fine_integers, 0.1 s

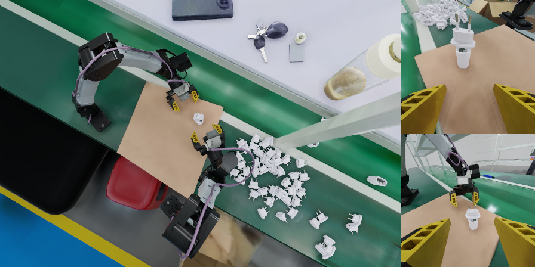R 309 -104 122, 33 92 -19, 94 -34 -2, 74. L 337 45 35, -18 -85 -50, -98 16 9, 77. Camera 198 -199 967, 11 11 -99, 75 -67 0
30892,-10420,12248,-16284,-11212,-13201,7357,33686,4545,3517,14541,-16325,7418,7713

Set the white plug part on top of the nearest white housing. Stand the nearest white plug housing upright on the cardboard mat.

30895,-10419,12293,-16261,-11227,-13238,7446,34687,4136,5608,14053,-16614,8259,7758
